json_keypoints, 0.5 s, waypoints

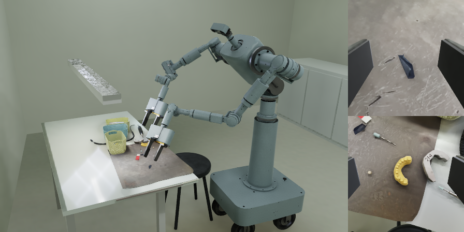R 610 -113 126, 50 20 -84, 38 -92 0, 88. L 683 183 65, 55 36 -76, 56 -83 1, 66. Camera 1092 1675 866, -32 -88 -34, -94 34 0
{"right": {"points": [549.8, -137.6, 226.6, 589.4, -63.6, 125.3, 630.4, -163.2, 125.8]}, "left": {"points": [617.9, 140.0, 155.6, 707.3, 147.7, 65.1, 659.6, 219.0, 64.7]}}

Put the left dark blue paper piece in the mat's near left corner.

{"left": {"points": [628.7, 139.8, 135.2, 716.7, 151.5, 44.2, 667.5, 219.8, 44.3]}}
